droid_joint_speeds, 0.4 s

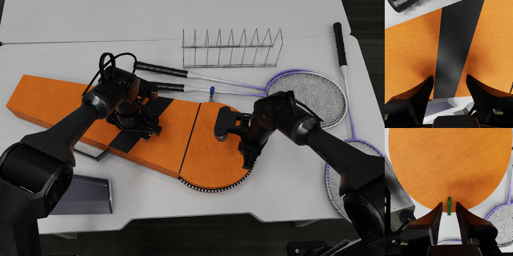R joints 27 100 -64 3 56 -51, 289 -166 101, 0 6 -100, 95 -31 -2, 28. L joints -24 122 -89 -1 65 1, 355 122 80, -2 1 -100, -47 -88 0, 72. Camera -1 6 908, 39 -4 -92, -5 -100 2

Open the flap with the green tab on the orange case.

[0.00, 0.05, 0.07, 0.00, -0.12, -0.01, 0.72, 0.00, 0.00, 0.00, 0.00, 0.00, 0.00, 0.28]
